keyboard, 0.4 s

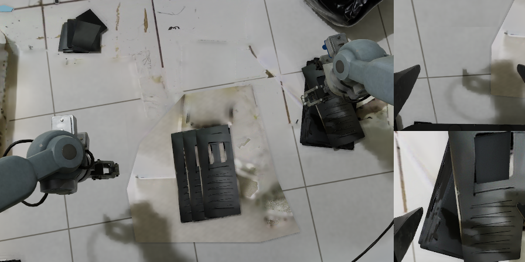R 323 1289 356, 0 100 0, 96 0 27, 100. L -239 1180 147, 0 100 0, 99 0 12, 101. Camera 1331, 0 98 21, 100 0 0

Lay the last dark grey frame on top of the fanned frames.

R> d12 f2 w7 q1
